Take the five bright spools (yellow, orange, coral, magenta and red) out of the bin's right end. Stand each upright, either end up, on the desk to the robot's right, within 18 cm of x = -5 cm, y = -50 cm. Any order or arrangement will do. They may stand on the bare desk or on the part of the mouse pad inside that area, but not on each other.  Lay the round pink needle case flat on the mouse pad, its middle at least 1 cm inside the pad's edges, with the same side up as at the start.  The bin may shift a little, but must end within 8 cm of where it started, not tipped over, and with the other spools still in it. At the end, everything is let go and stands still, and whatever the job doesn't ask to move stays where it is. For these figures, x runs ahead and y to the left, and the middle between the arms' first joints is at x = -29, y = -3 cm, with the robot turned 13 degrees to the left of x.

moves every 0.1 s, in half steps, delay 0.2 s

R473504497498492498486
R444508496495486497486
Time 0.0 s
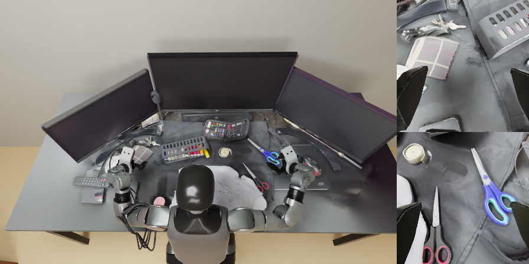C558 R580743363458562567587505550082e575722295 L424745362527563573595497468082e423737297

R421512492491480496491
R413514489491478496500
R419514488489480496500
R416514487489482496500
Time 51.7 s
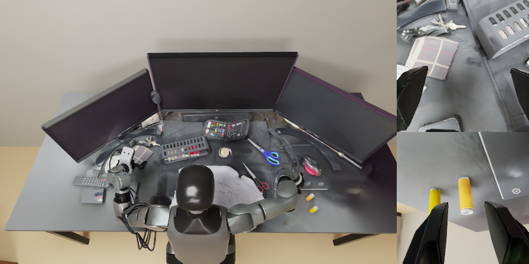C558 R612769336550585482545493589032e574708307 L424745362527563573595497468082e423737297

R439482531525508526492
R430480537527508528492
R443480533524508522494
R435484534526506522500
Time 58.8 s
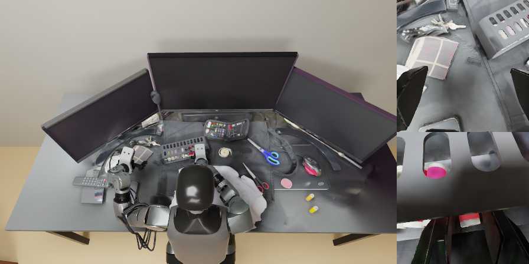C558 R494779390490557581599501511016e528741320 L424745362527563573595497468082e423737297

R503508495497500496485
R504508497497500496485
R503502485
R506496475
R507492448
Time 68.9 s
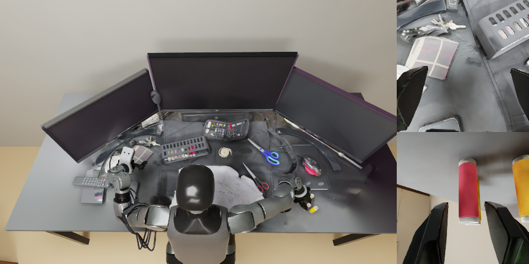C558 R622776318555572458561500580032e572717309 L424745362527563573595497468082e423737297

R477488516503502504500
R457478530510504510500
R444470539515504516500
R440468539519506517500
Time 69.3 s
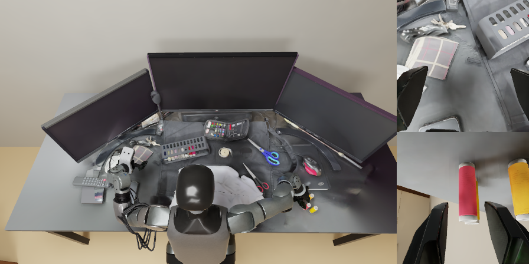C558 R618775321553575460561500579032e572714309 L424745362527563573595497468082e423737297

R430474541522506522500
R426474542525506526500
R439478535522506522500
R436480538525506524500
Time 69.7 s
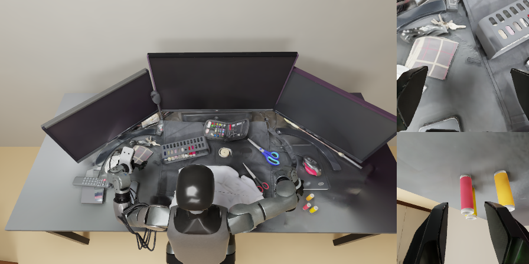C558 R609769327543584468564497577032e574708307 L424745362527563573595497468082e423737297

R431478543529506527500
R444480537526504522500
R436484538527504524492
R428484542529504523492
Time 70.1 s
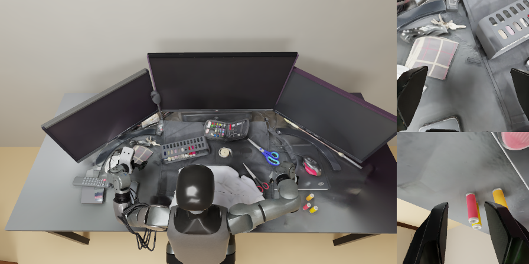C558 R599766332530593478568496573032e575703305 L424745362527563573595497468082e423737297

R438484538526504520494
R432488539528504519500
R426490540530504521500
R428490538528504519500
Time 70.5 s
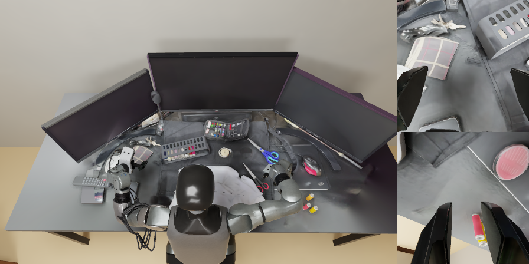C558 R589764337519598491571493570025e575701303 L424745362527563573595497468082e423737297

R424492538528502519500
R420494541528504519500
R418496539528504521500
R414496542528504521500
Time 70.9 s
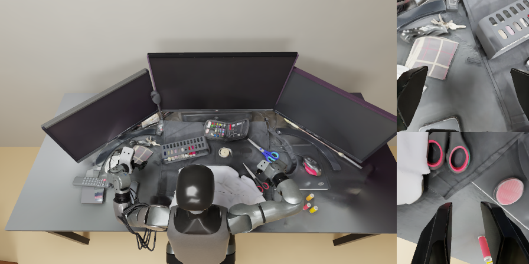C558 R578764342508600505574490566025e575701303 L424745362527563573595497468082e423737297

R412494542528504521500
R412492542526502522500
R414490542524504522500
R414488544524504522500e495542515
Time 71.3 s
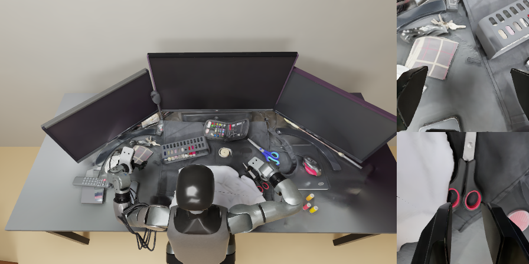C558 R565765348498598519578490562025e575704304 L424745362527563573595497468082e423737297

R416486542524504522500e493544518
R418482543524506522500
R419476547526508522500
R418482543524506522500
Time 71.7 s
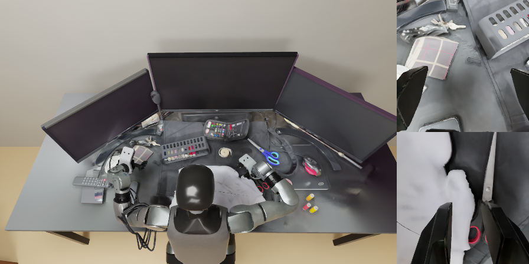C558 R552765354489594531581491557025e574711307 L424745362527563573595497468082e423737297

R422482543524508520500
R420482543524508520500
R420482541522508520500e480528522
R422480541522510520500e476528523
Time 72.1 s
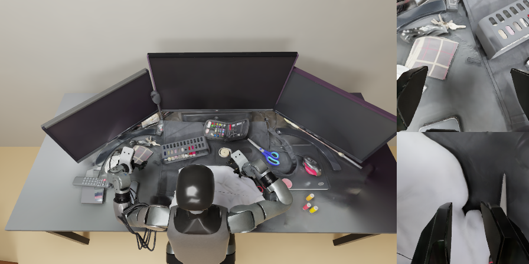C558 R539765361480589542585494552025e571718310 L424745362527563573595497468082e423737297

R418484541522512518500
R417488535522512518500
R421486537523514516500
R419486537523516514500
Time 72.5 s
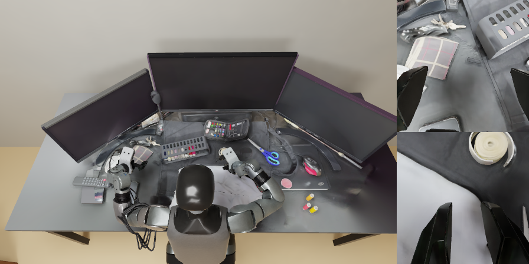C558 R526765367476581553589497546025e565725314 L424745362527563573595497468082e423737297

R419490533521516513500
R423494532522518510500
R422498530524520510500
R424498528524520508500
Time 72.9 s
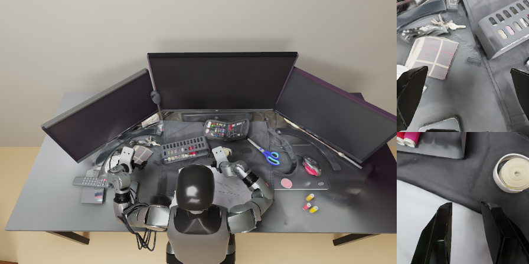C558 R514766371476575561593499537025e558732317 L424745362527563573595497468082e423737297

R431502525521520506500
R440502519519516505500
R448500516519514505500
R457498512517512505500
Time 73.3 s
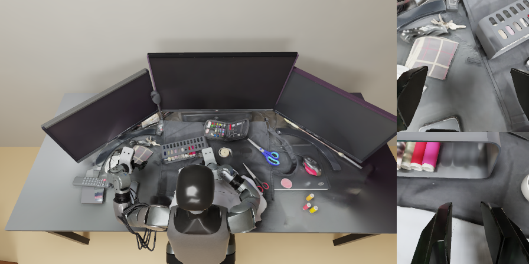C558 R501770374482568572597499525025e546739318 L424745362527563573595497468082e423737297

R461494511513508506500
R467490508511504506500
R470490505509502504500
R470488505511502506500
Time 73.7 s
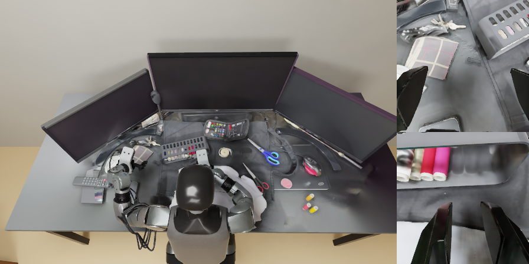C558 R496773376488564576598498518025e540742318 L424745362527563573595497468082e423737297

R470488503509502506500
R470488503509502506500
R468488504509502506500
R472488503509500506500
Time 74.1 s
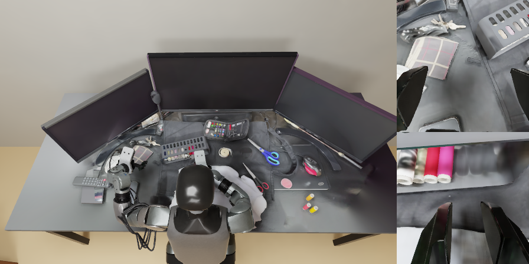C558 R494774376490561578599498515025e537743317 L424745362527563573595497468082e423737297

R478486502507498505500
R480482502505498505500
R480482502505496505500
R480480502505496507500
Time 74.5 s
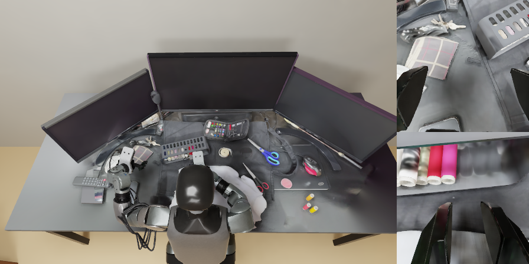C558 R493775377491560579599497513025e536744317 L424745362527563573595497468082e423737297

R482478501505496507500
R484482501505496505500
R490488502
R496494501
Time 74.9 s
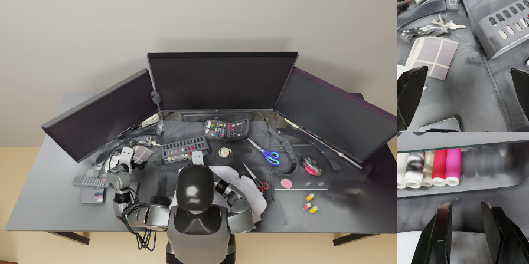C558 R491773376489559580599499514025e535744317 L424745362527563573595497468082e423737297

R496496501
hold
hold
hold
